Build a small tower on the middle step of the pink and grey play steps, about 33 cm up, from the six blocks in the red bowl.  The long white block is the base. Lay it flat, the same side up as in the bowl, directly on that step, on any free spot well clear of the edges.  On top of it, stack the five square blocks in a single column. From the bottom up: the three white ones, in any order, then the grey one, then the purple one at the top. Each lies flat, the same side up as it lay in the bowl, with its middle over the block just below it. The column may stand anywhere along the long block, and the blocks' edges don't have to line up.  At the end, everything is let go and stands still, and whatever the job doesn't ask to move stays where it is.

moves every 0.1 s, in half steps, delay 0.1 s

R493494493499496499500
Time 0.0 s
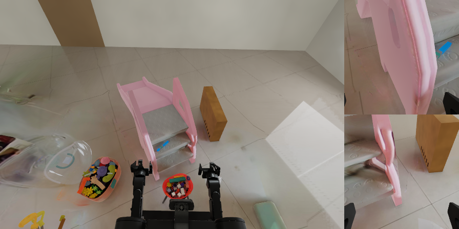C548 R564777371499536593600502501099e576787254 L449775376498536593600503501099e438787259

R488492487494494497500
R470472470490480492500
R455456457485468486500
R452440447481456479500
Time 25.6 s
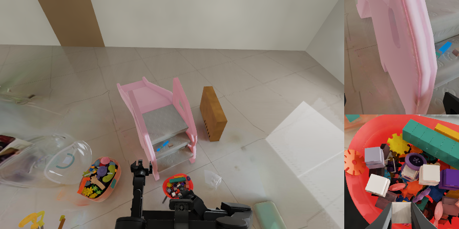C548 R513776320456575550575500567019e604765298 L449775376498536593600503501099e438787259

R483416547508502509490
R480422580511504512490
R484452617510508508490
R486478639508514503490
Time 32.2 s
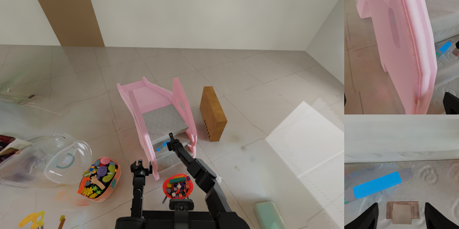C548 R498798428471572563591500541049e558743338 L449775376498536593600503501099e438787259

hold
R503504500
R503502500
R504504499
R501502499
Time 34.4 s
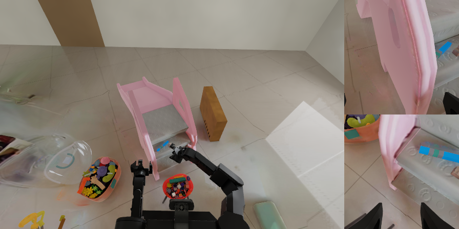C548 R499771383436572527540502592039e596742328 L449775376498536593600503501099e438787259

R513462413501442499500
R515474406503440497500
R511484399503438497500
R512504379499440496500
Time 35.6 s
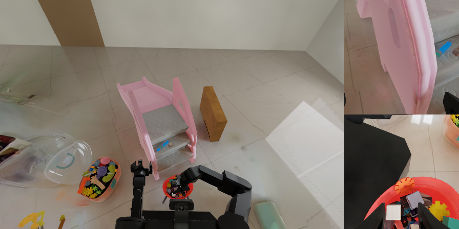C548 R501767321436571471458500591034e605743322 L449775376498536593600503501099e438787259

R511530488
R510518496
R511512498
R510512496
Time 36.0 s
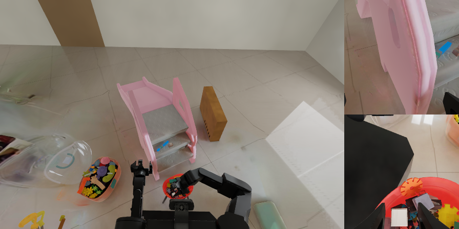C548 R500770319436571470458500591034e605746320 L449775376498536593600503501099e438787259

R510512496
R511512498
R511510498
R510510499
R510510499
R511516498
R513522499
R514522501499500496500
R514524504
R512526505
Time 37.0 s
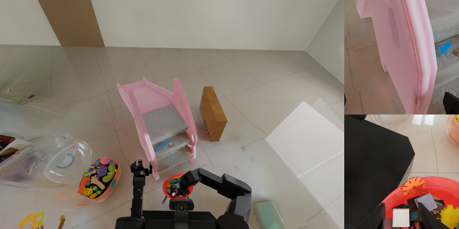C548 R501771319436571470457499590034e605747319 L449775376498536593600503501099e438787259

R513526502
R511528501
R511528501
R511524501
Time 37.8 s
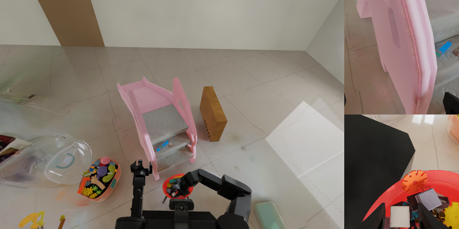C548 R501776319437571470457500590034e605748318 L449775376498536593600503501099e438787259

R508512500
R508512500
R508512500
R508512500
R508512500
R508512500
R508510500
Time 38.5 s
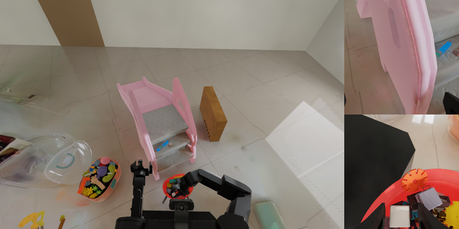C548 R501776319437571470457500590034e605748318 L449775376498536593600503501099e438787259

R507506499
R504504502
R503502500
hold
R503502500500500500476
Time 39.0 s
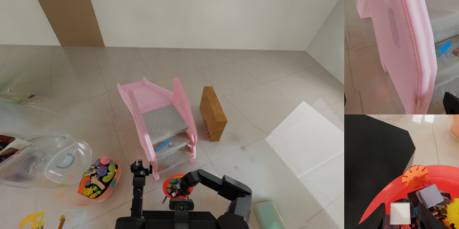C548 R502777319437572470457500591034e605749317 L449775376498536593600503501099e438787259

R503502500500500500476
R503504500501500499489
R503504500501500499492
R501502499500500500492
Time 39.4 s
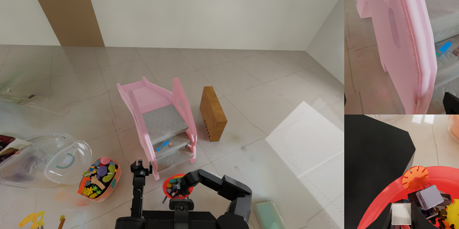C548 R502777319437571470457500590019e605748317 L449775376498536593600503501099e438787259

R501502499499500499492
R503504497
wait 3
R501490499
R503480500
R501452501
R500428506
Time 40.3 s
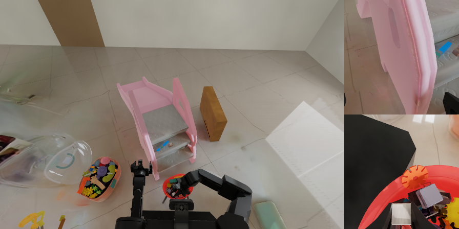C548 R502775320437571469459503591019e606747318 L449775376498536593600503501099e438787259

R497430535507504502490
R497448562506512503490
R498474599503536503490
R498490632503558500490
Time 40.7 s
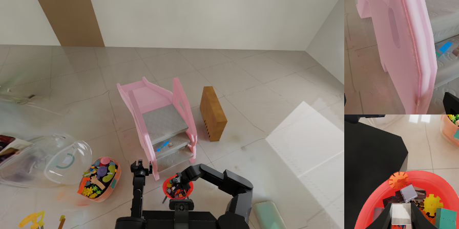C548 R502765328435572475465501594019e606742322 L449775376498536593600503501099e438787259

R503500626503564500490
R502502609501562501490
R498504593500562503490
R492500593500562503490e464548490
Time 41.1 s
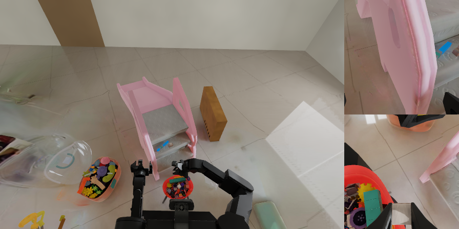C548 R503766354432573509513500599019e606744320 L449775376498536593600503501099e438787259

R482498584501558504490e448554496
R477502582501558507490
R483510586500558506490
R484516593501560504490
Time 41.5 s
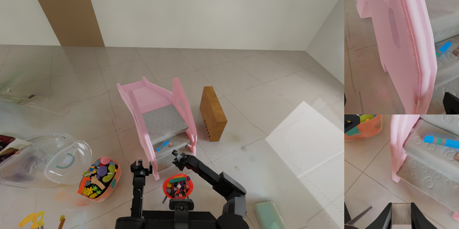C548 R504768374444573541558498582019e597752320 L449775376498536593600503501099e438787259

R483524604498560504490
R483530610498560504490
R487534620499544501490
R485532624499526501490
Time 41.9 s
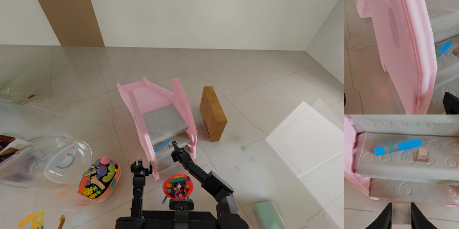C548 R503775395466572561587499550019e582757324 L449775376498536593600503501099e438787259

R497528619499516501490e436472539
R496532600497506503490e446472535
R492538569496504501490
R492540548494504500490
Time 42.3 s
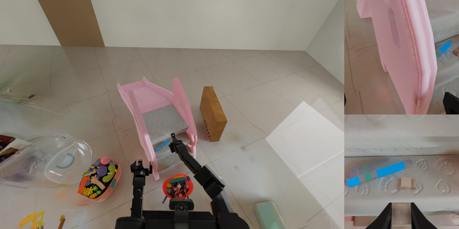C548 R502782416471571564591499542019e571753330 L449775376498536593600503501099e438787259

R484520530
R482510516
R483496508
R483488505
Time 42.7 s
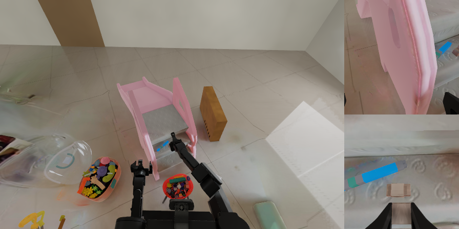C548 R503789421473573563591498541019e567751333 L449775376498536593600503501099e438787259

R480482505
R480480505
R479480503
R479480503
R479480503
R479480503
R479480503
R484484503
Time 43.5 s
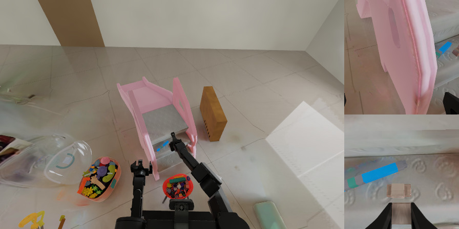C548 R502788422473573563591499541019e566750333 L449775376498536593600503501099e438787259

R491492502
hold
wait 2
R495506507
R495512515
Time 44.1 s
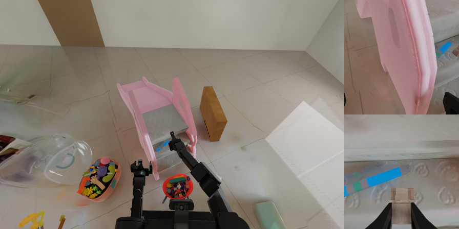C548 R501787422471572563591500542019e565750333 L449775376498536593600503501099e438787259

R495524524
R497532530
R503538521
R508536512
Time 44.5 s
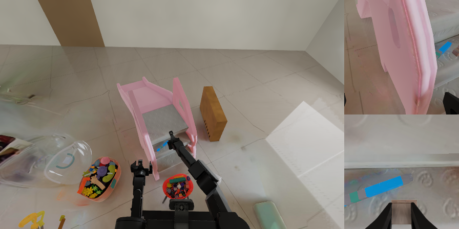C548 R498790427470571564590500543019e561747335 L449775376498536593600503501099e438787259

R508526503
R506516500
hold
hold
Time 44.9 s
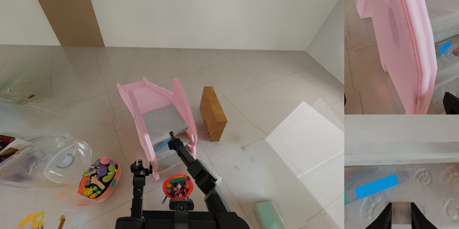C548 R499794428472572563591500541019e559746336 L449775376498536593600503501099e438787259

hold
hold
R499502499
hold
R499502499
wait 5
R499502499500500500531
R499502499500500500532
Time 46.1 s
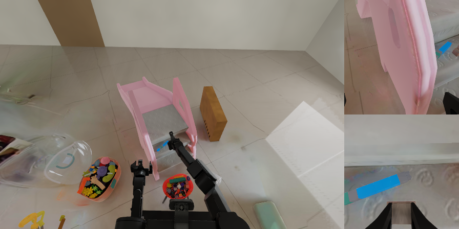C548 R499794428471572563591500542023e558746336 L449775376498536593600503501099e438787259

R499502499500500500523
R499500499500500500505
hold
hold
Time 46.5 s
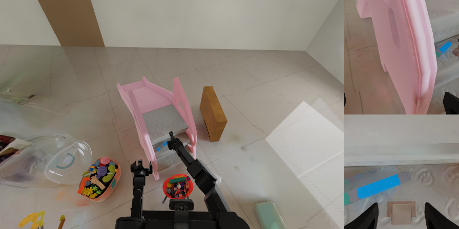C548 R499794428471572563591500542049e559746336 L449775376498536593600503501099e438787259

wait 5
R502492493
R505482488
R511460471
R529446460
R535436434506480497500
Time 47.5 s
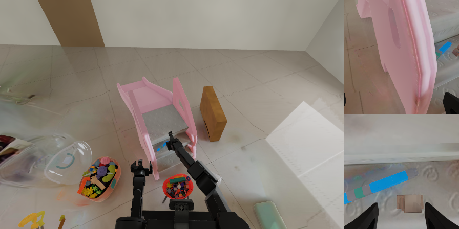C548 R498790423471573561591501541049e562748334 L449775376498536593600503501099e438787259

R523428406506458497500
R521432401507444499500
R515444403506436497500
R519456413503436494494
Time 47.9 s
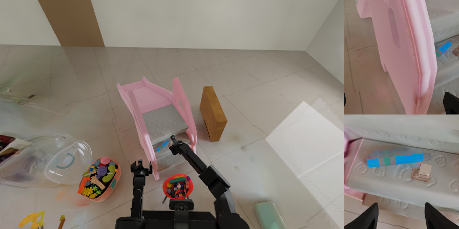C548 R501778405453573550574501568049e580751329 L449775376498536593600503501099e438787259

R520462420505436493494
R525458432506438492494
R525460435503440492500
R524464438503440492496
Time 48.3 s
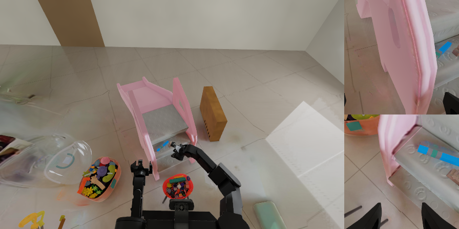C548 R502770386436574522532500595042e593745329 L449775376498536593600503501099e438787259

R526470436502440493500
R529478436500442492500e513456518
R532488436501442489500e506458519
R528498424499442490500
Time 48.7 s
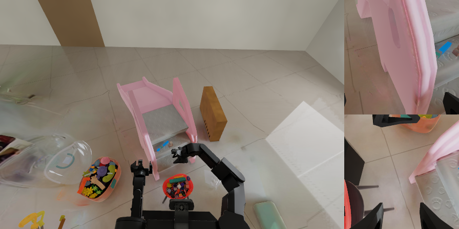C548 R503762369435575490482498598039e596735332 L449775376498536593600503501099e438787259

R527502414499442490500
R531506397500452492500
R530508384500464492500
R527508381502478496500
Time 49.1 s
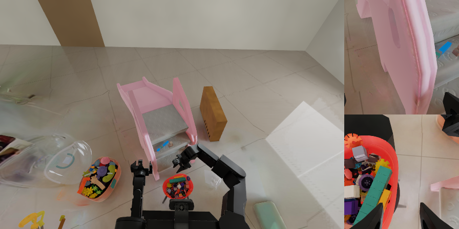C548 R507762350446577467447500585039e597730335 L449775376498536593600503501099e438787259

R523516391501490499500e548510467
R521536419e537522466
R521546449
R510540475
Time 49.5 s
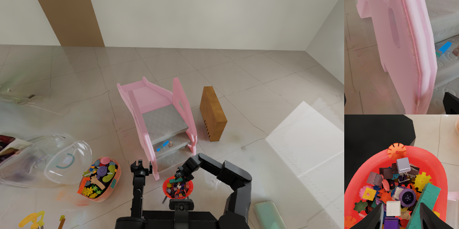C548 R509766333450578464441499581039e603732330 L449775376498536593600503501099e438787259

R509528489
R510512502
R508502506
R508502503
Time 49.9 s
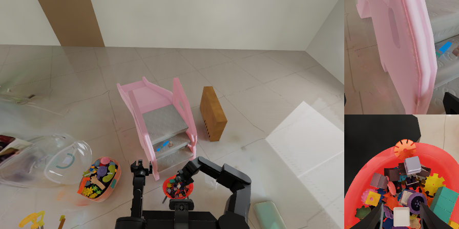C548 R510770330450578463441501581039e603736328 L449775376498536593600503501099e438787259

R508504503
R508504503
R507504505
R508504503
R508504503
R508510503501500499500
R508516503501498499500
R507514505
R507516507
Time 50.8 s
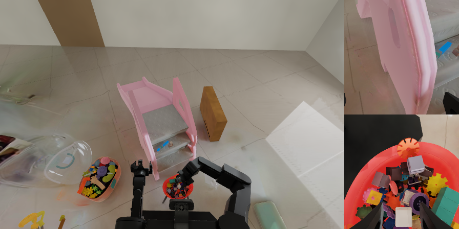C548 R510771329451578462439500579039e603736328 L449775376498536593600503501099e438787259

R505518509
R504516504
R503516506
R503516506
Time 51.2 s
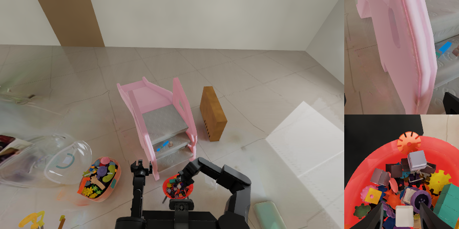C548 R511773330451579462439500580039e603738327 L449775376498536593600503501099e438787259

R500514506
R500512503
R500512506
R501510504
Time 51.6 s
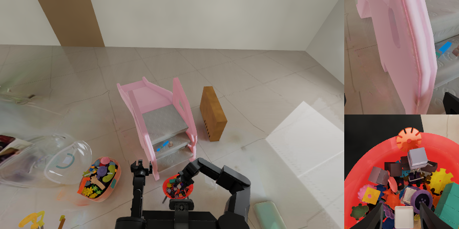C548 R511775330451579463439500580039e603739326 L449775376498536593600503501099e438787259

R501508504
R501504504
R501504504
R501504504
R501504504
R501504504
R501504504
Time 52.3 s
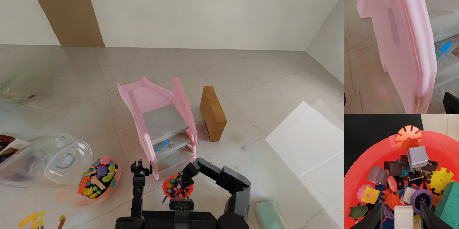C548 R511776330451579463440500580039e603740326 L449775376498536593600503501099e438787259

hold
hold
hold
hold
R500500500500500500472
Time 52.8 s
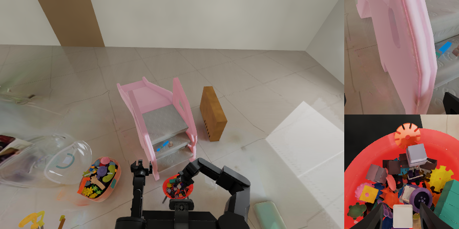C548 R511776330451579463440500580039e603740326 L449775376498536593600503501099e438787259

R500500500500500500472
R500500500500500500486
R500500500500500500492
R500500500500500500492
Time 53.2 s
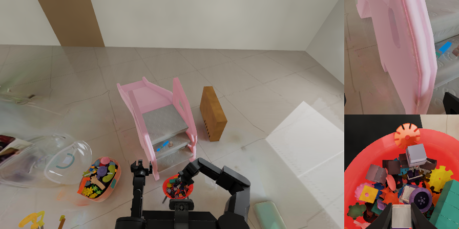C548 R511776331451579463440500580019e603739326 L449775376498536593600503501099e438787259

R500500500500500500492
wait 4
R500490500
R500482500
R499454499
R503432503
R503436527506504497490
R506454551503516497490
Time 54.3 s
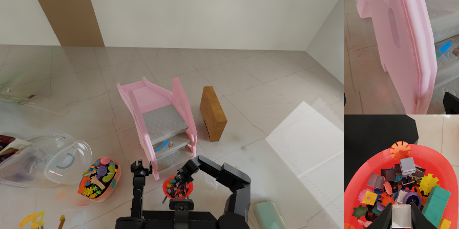C548 R509767332449577463442500581019e603735329 L449775376498536593600503501099e438787259

R505480577500538497490
R503498599500558497490
R508506601500564497490
R508510584497562500490
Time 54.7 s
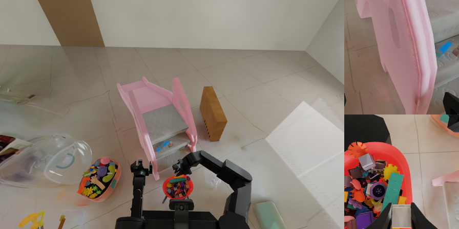C548 R506763348442579481468499595019e604732330 L449775376498536593600503501099e438787259

R506510575500562500490
R508506571500560500490
R503502560501556501490
R496502558501556501490
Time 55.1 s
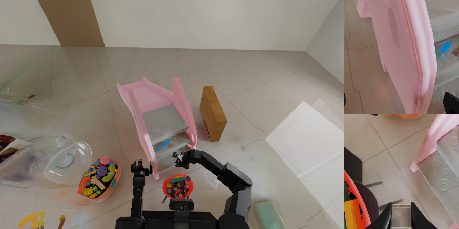C548 R508766367440580510517500599019e604737327 L449775376498536593600503501099e438787259

R485502552501554504490
R479502551503552503490
R480504556500554503490
R481506563500556503490
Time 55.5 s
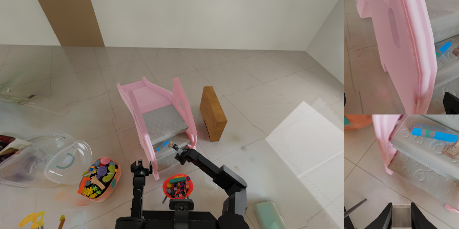C548 R507768382451579536558499581019e598744326 L449775376498536593600503501099e438787259

R481512574500556503490
R489522586499558501490
R491528597497544500490
R490528609497530500490
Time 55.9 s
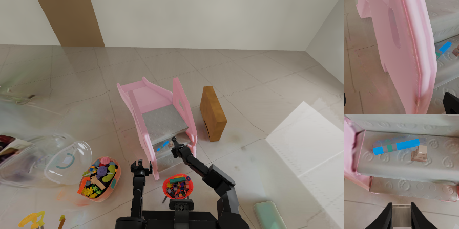C548 R504770397468578554586500551019e583748331 L449775376498536593600503501099e438787259

R502524609497520497490
R504524596497510497490
R504534567e459482518
R505540547e466492510
